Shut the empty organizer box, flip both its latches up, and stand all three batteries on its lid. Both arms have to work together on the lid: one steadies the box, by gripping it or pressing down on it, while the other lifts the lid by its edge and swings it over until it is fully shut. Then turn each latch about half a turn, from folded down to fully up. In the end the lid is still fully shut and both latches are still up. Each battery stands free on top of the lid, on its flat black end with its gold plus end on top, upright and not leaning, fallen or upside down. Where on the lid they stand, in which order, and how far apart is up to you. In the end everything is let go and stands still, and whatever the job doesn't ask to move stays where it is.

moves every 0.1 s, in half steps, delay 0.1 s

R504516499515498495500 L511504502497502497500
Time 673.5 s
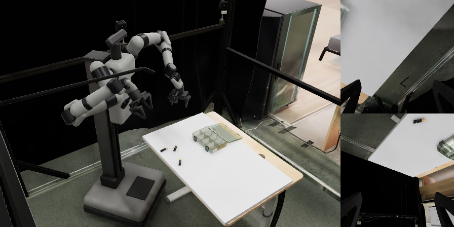C535 R475732576554582481532502595089e381729566 L518784674501600500406501535089e486697744

R506530500528496488500 L522506503491506493500
R514554497553502481490 L541514508484510485500
R522568501571504478490 L556518514482512481500
R529568498579512482487 L560524519482514479500e481484511
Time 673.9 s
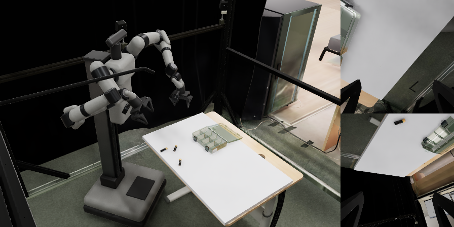C535 R478741576561579505530471591082e378736570 L523785673508599491409511541089e484696746

R535558498576518487493 L561522516481514477500e486486507
R545552496576526493489 L563516515481514477500
R551554500577528500493e511544519 L565514510480514475500
R556552503574532505489e514542516 L560522512482514475500
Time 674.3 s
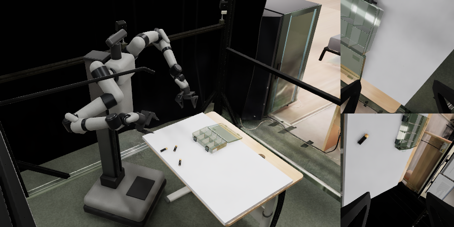C535 R485755577568563538538426555066e377747576 L535789675522594475417531547089e481695748

R561546503573534507493 L556526514483512476500
R564540506568534511489 L557524509482512475500
R567544514569534515493 L558524509482514475500
R571538521566534517488 L554526502483514476500
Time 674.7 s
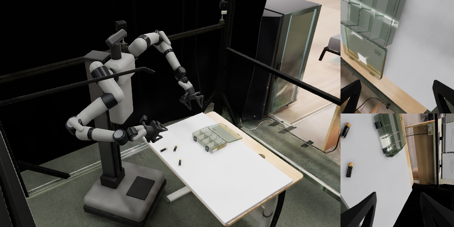C535 R498767579574546549552415500051e380754578 L547793678536585461429552548089e482699748

R575536526562532518493e533528503 L553526500484514474500
R579534535556530520489e543528501 L552528496483514472500
R583530536554530521493 L550530497484512474500
R585528541547528523488 L545530494485510476500
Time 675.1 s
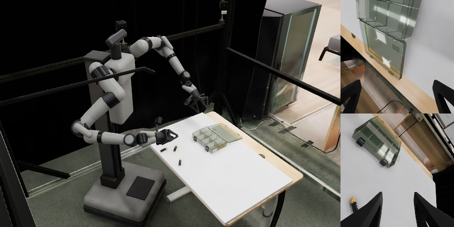C535 R512777585579536549559435452036e386759579 L559797679547572449446570548089e485707747

R587528545541526525493 L539528490485510478500
R587530551536524529493 L529530485489508481500
R588534555531522531500 L521528482490508484500
R588538566521518535500 L515528476493506492500
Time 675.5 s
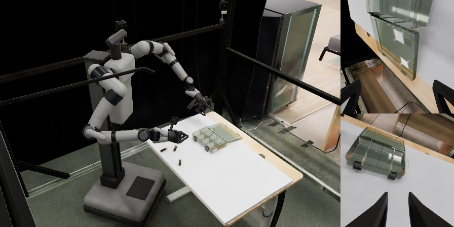C535 R528787598579539547560469426024e400765581 L567802678554559440461581544089e488717743

R589536574514514539500 L513530476
R581530575505510538500 L509524478
R574524569500506534500 L506520481
R559520557496504529500 L503512490e494524500
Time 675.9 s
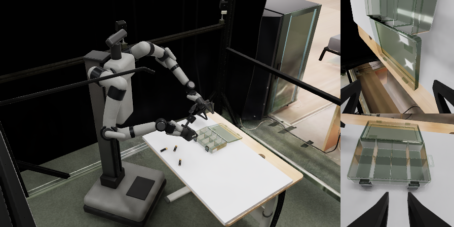C535 R543797615568557546559494419023e422768585 L570806674555556438463583543089e490724740

R547518547492502526500 L501506496e491518505
R535516526494502513500 L490508497
R527518509 L490508497
R515524499 L495504498
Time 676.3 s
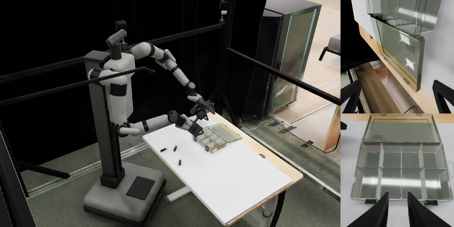C535 R551801625559567545559501419023e438765590 L571807674556555438464583542089e489727740

R509524497 L497502497
R507510495 L497502497
R506500498
R502500495
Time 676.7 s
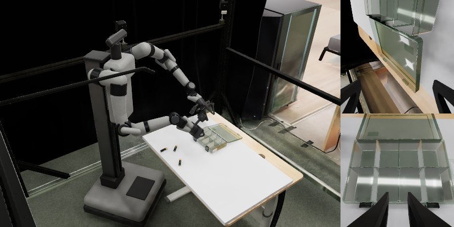C535 R553805625559568544558501419023e439766592 L571807673555556438464583543089e489727740

R502502493
R502502493
R502502493
R501500496
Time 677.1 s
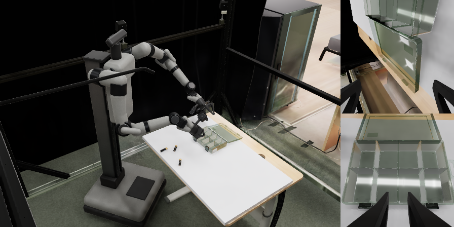C535 R553805625559568543558501419023e439766592 L571807673555556438464583543089e489727740

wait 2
R506518504 L507514489
R512538509 L511528479
R514548514 L513534472
R515542518 L513530472
R515532518 L516522475
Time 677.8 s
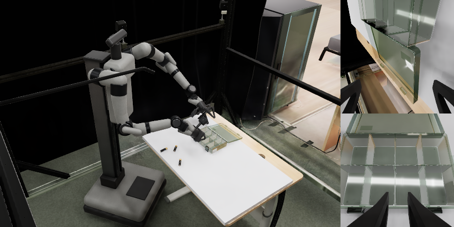C535 R555812625560568542558500418023e441766594 L572812669554556438464583543089e490732736

R512526515 L517516477
R509514512500500500490 L515510482
R505506509500500500490 L515506484e499522485
R501504504501500502483 L514504486e500520487
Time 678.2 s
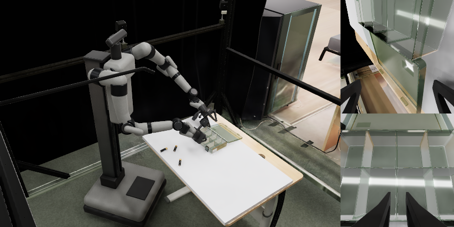C535 R557817627560568542558500418015e443767597 L575815665554556437464583543089e492736732

R499504504501498502489 L512504485
R499504503 L508500486
R497504503 L512490493
R497506503 L528482511
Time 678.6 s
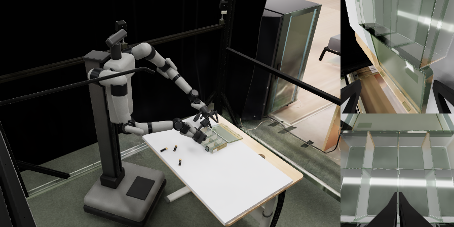C535 R558817628560568542558500418002e444766597 L576815662554556437464583543089e492738730

R497504503 L544476522
R497504503 L562466535
L568454535
L563432528
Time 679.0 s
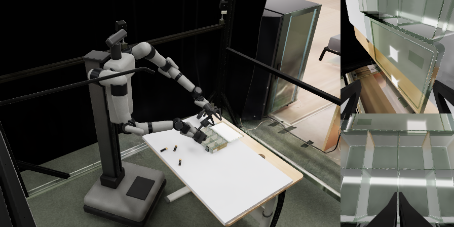C535 R558817628560568542558500418002e444766597 L583812666553557438463582543089e494737728

L554420521
L530406506496498499500
L516396498494498500500
L489398481489496506500
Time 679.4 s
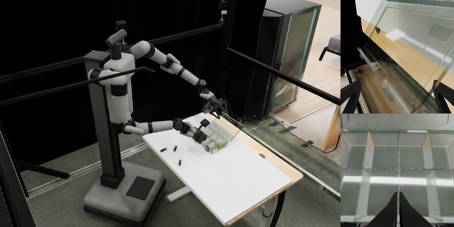C535 R558817628560568543558500419002e444766597 L590798669553557437462582543089e496730730

L468408471486492514500
L443436459478492523484
L431460457475490526484
L427504463475488530470
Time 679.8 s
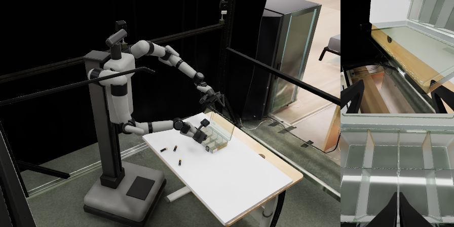C535 R558816628559568543558500419002e444766597 L581784662548556433450581531077e493721738

L427534469476488534479
L437562480477488536467
L441574483478488538479
L454568485478490538470
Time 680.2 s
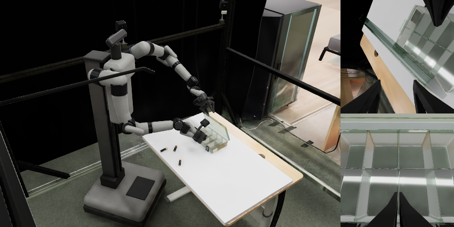C535 R558817628559568543558500419002e444766597 L567791655540555427431570515034e490722741

L462566488478490540482
R501498497500502500515 L479554501483490540481
R501498497500502500515 L488538502483490540491
R499492496500500500516 L499522503483490540500
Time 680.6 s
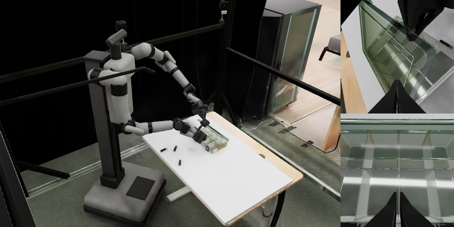C535 R558817628559568543558500419009e444766597 L559803653528554421413549502000e489730739

R499486496500500500506 L505514502485490540500
R491474488501500497509 L504512501487490539500
R482470479503500497507 L502510499489490540500
R468480454504502494514 L497512499492490537500
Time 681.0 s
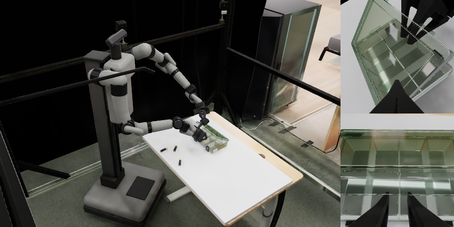C535 R557813628560567544559500419024e442767596 L558805653518552417403523493000e489733737

R462490431505502492511 L497514497493492532500
R464514413509502488515 L496516495496494523500
R472528412510500486509 L494518494496494518500
R491542435514500480507 L491522493498496511500
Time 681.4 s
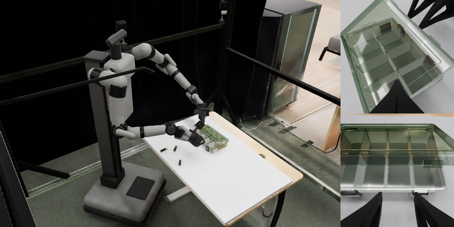C535 R551811614566559547558500419041e433768591 L557807651511551415401504489000e490734736

R505550460519500476500 L490526495
R519544493515500484500 L493524498
R531526516510500488500 L497522499
R536502523505498490500 L501518502
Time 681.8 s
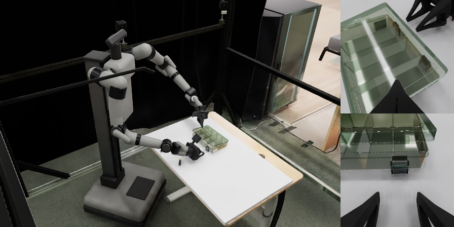C535 R551823606572547551557502418045e431770593 L555811650510551414401500489000e489736735

R533492516502498493500 L501512502
R520490501 L503506503
R510492498 L506504504
R505492496 L506504504
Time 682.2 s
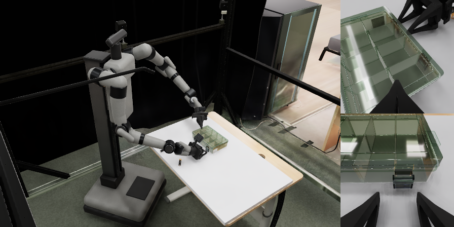C535 R555824610573544553558502419045e436770596 L554812649509551414401499489000e489737734

R505492496 L506504504
R505494496 L505502502
R505494496
R504494499
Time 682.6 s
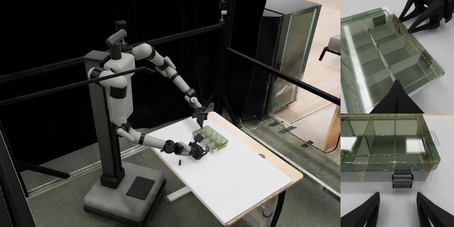C535 R555823609573544553558501419045e436770596 L554813650510551415401500488000e489738734

R504494499
R502496499
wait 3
R517502506500498500493 L499504503
R535504513500498500493 L495508504
R530500512500498500475 L493510505
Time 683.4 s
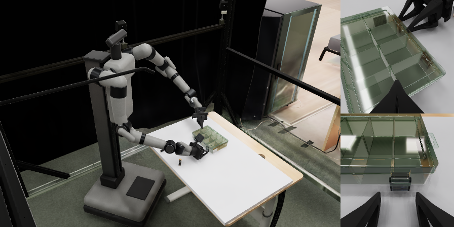C535 R557824610573544553559501419040e438769596 L555813650510551415401500488000e489738734

R516494509500498500480 L491514505
R501498502493500511490 L491514505
R497500499486500520493 L493512505
R497496497476500532493 L494510506
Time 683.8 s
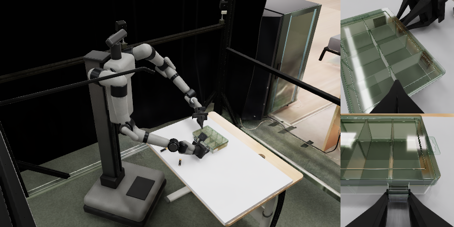C535 R560823611570549552559501420025e443767596 L555813650511550414401501488000e489738734

R494496494470500541493 L494510506
R493496492466500546490 L493510505
R493494492463500550490 L495510504
R492494490465500549504 L495508504
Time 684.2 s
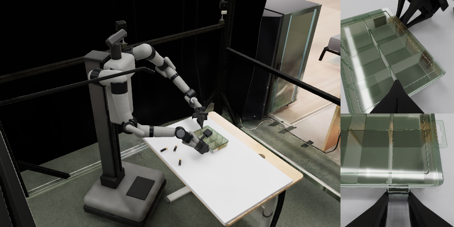C535 R559823610551577538559501419025e449761593 L555813650511550414401501488000e489738734

R490494491466500546500 L496508506
R491496493474500535500 L495508504
R492498495482500526490 L497508503
R495498498492500514522 L495508504
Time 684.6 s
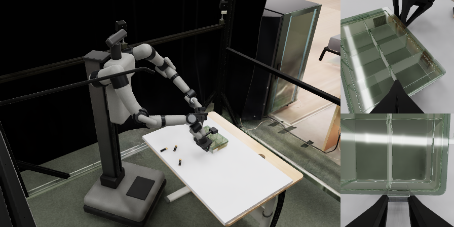C535 R558822609528594521560500420025e463749595 L555813650511550414401501488000e489738734

R492500496496502506523 L498508505
R487498494506502494523 L498508505
R481498490513502483508 L498506505
R470510477521502471506 L498506505
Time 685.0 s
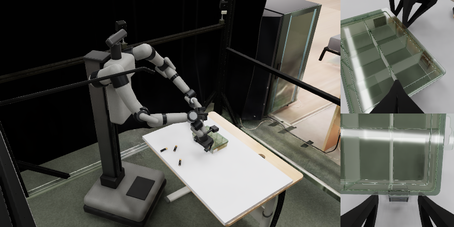C535 R558819610529593522560500420050e462749595 L555813650511550414401501488000e489739734

R465516474531502461500 L498506505
R470522481536502457500 L498506505
R479526495536502457500 L498506505
R493528509534502458500 L498506505
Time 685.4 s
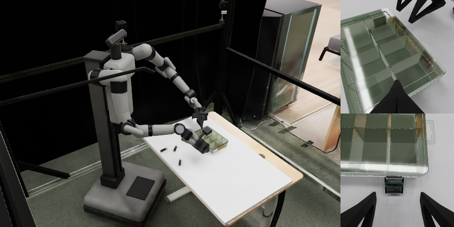C535 R556818606555573540560499420053e444762589 L555813650511550414401501488000e489739734

R505520519534502458500 L498506505
R511518519528502471491 L498506505
R513512519520502480491 L498506505
R512502517511500490487 L498506505
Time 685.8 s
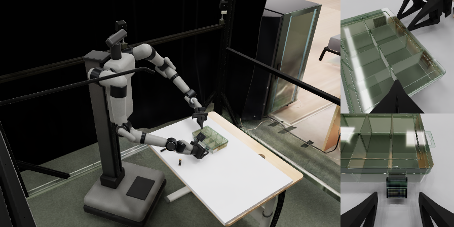C535 R557822608571548552559500419047e438769594 L555813650511550414401501488000e489739734

R509502512503500497493 L497506503
R505502507500500500477 L497506503
R503502503500500500481 L498506505
R500500500493500511490 L498506505
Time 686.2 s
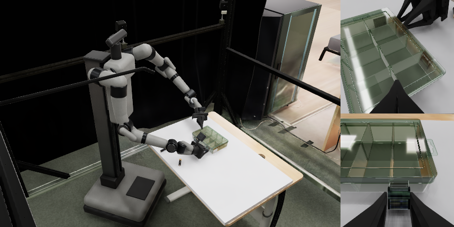C535 R558822610572544553559500419026e440769596 L555813650511550414401501488000e489739734

R498498501487500522493 L497506503
R497494499474500535493 L497506503
R494496496469500543493 L497506503
R494494496465500549490e555460488 L497506503
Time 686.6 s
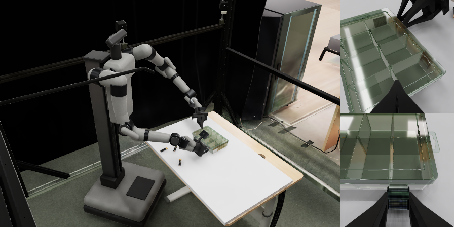C535 R558821610563562547559500420025e443765594 L555813650511550414401501488000e489738734

R494494494462500552504e576446498 L497506503
R494492496463500552500 L497506503
R494492496467500548490 L497506503
R495494498474500535490 L497506503
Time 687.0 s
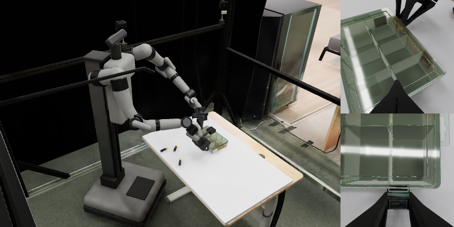C535 R557820609536590527559501419025e456755594 L555813650511550414401501488000e489738734

R496494499482500526504 L497506503
R493496498490500514523 L497506503
R490500497496500508523 L498506505
R484498491509502488519 L498506505
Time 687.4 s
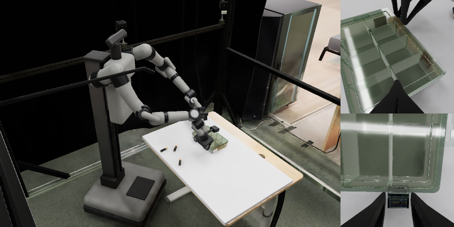C535 R558819609522596517560500420038e464747596 L555813650511550414401501488000e489738734

R472498481519502476506 L498506505
R453512464535502455500 L498506505
R440526452546504441500 L497506503
R446546469545504443460 L497506503
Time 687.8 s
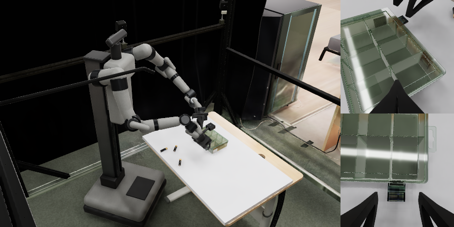C535 R556813607548581535561498421049e450758590 L555813650511550414401501488000e489738734

R464560500544502450460 L497506503
R488534519528500473474 L497506503
R496512512511500494494 L497506503
R507490502 L497506503
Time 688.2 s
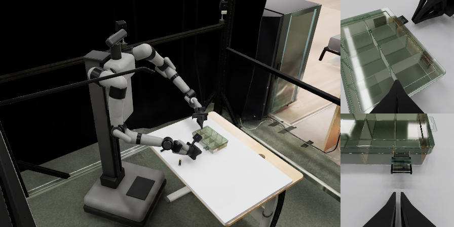C535 R549822604567555550560500420006e431770592 L555813650511550414401501488000e489738734

R504492501 L497506503
L497506503
L497506503
L497506503
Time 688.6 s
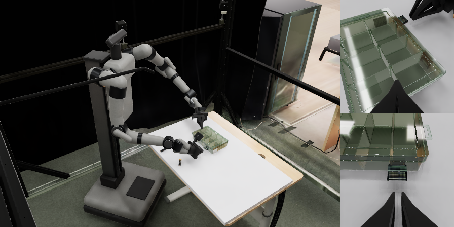C535 R551820604567554550560499420007e432769592 L555813650511550414401501488000e489738734

L497506503
L497506503
L497506503
L497506503
L497506503
L497506503
R509510507494502506500 L498508505
R519518517490502514500 L496508506
